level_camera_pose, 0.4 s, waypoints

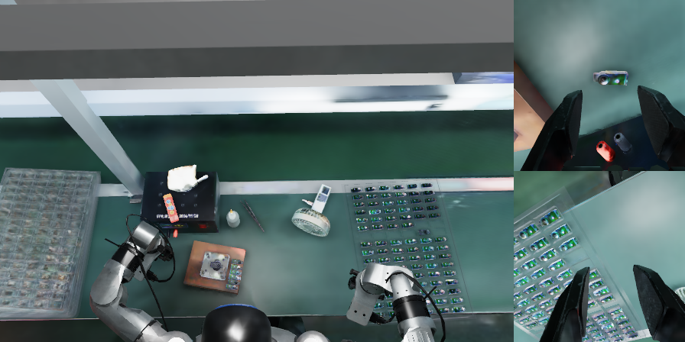R 245 1010 119, 0 100 -1, -91 1 41, 36. L -276 1089 226, 1 100 1, -87 0 49, 46. Camera 1119, -1 92 40, 100 1 0
R561753280500600499409501541036 L431772306501600501413500549046

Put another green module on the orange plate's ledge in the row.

R561753280500600499409501540037 L430773305499600499413500549046
